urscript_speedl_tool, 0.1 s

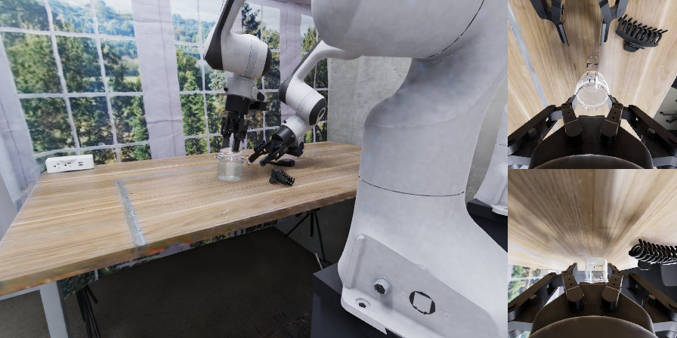R 14 201 904, -71 53 -46, 54 0 -84, 62. L -75 140 831, -18 98 -13, 53 -2 -85, 62. Camera 250, 0 25 97, 100 0 0

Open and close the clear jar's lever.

speedl(in_tool([0.000, 0.000, 0.000, 0.00, 0.00, 0.00]), a=5) # right
rq_move(70) # right
speedl(in_tool([0.006, -0.002, 0.010, 0.01, -0.13, -0.01]), a=5) # left
rq_move(106) # left
